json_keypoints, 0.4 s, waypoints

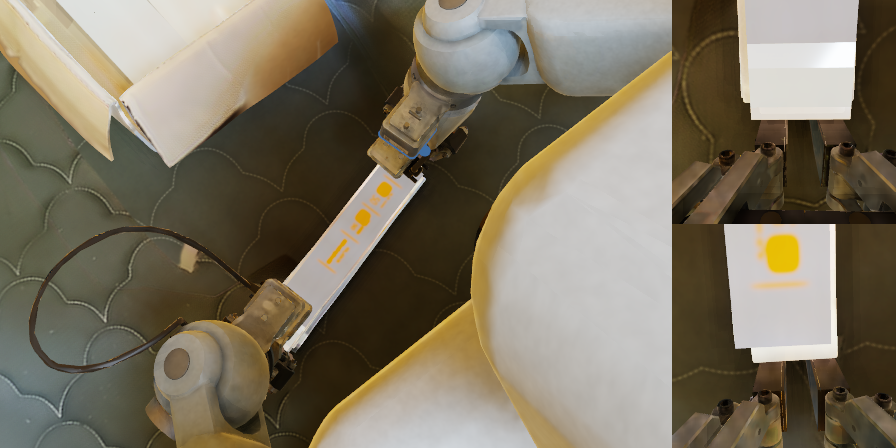R 258 -128 14, -4 17 -98, 97 25 0, 14. L 184 132 13, 4 -16 -99, -97 -25 0, 14. Camera 95 105 1246, 12 -9 -99, -61 -79 0
{"right": {"points": [263.3, -149.0, 131.6, 242.0, -132.3, 13.5, 274.8, -123.8, 13.6]}, "left": {"points": [178.4, 151.1, 130.9, 167.2, 127.4, 12.6, 200.2, 135.8, 12.6]}}

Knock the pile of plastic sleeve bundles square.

{"right": {"points": [260.6, -145.4, 130.1, 238.9, -128.3, 12.1, 271.5, -119.6, 12.1]}, "left": {"points": [178.8, 147.2, 131.3, 167.2, 122.5, 13.2, 200.0, 130.8, 13.1]}}
